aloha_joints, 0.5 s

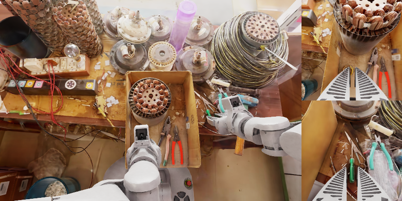R joints 36 -53 -131 -89 118 -40 -16, 600 -285 35, 33 9 -94, 26 -96 0, 29. L joints -40 24 123 -117 -167 -10 61, 500 11 106, 37 1 -93, 6 -100 1, 13. Camera 442 -5 792, 30 -2 -95, -2 -100 1
[-0.697, 0.414, 2.153, -2.041, -2.920, -0.182, 1.064, 0.11, 0.621, -0.933, -2.286, -1.551, 2.067, -0.700, -0.284, 0.24]

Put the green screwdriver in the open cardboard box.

[-1.015, 0.810, 2.300, -2.100, -2.800, 0.329, 0.932, 0.16, 0.588, -0.907, -2.286, -1.521, 2.069, -0.682, -0.281, 0.17]
